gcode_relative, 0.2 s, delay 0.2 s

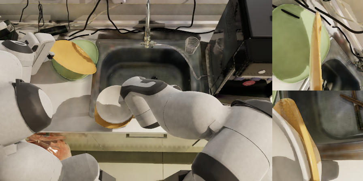R 304 30 341, 10 54 -84, -15 -82 -55, 10. L 511 394 421, 40 -50 -77, 49 -59 64, 6. Camera -27 3 1343, 38 2 -92, 2 -100 -1

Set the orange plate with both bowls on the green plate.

T1 G91 G1 X0.0 Y0.0 Z0.0 A0.0 B0.0 C0.0 S0.0
T2 G91 G1 X-2.2 Y8.5 Z-25.6 A0.1 B0.3 C0.2 S0.0
